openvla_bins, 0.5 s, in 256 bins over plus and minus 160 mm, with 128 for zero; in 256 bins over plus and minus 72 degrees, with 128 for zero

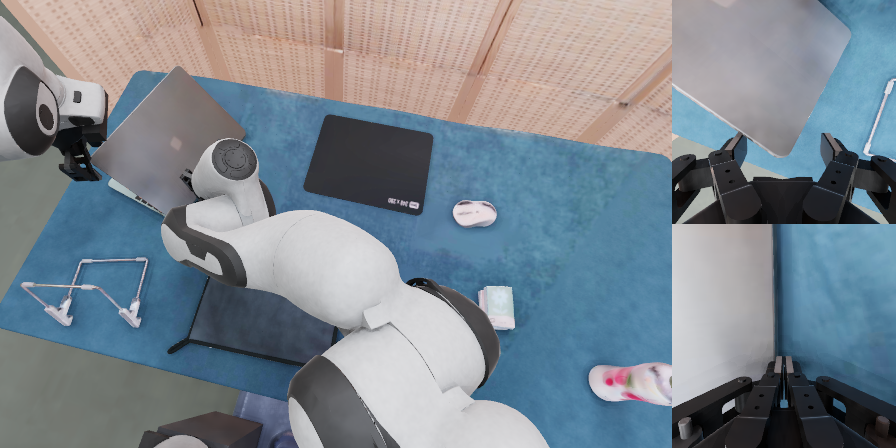R -310 -66 855, -47 10 88, 75 58 33, 1. L -476 -128 723, -13 32 94, 15 94 -30, 66. Camera 786, 0 -39 -92

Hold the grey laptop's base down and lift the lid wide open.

129 129 129 128 128 128 1 161 136 98 128 128 127 198
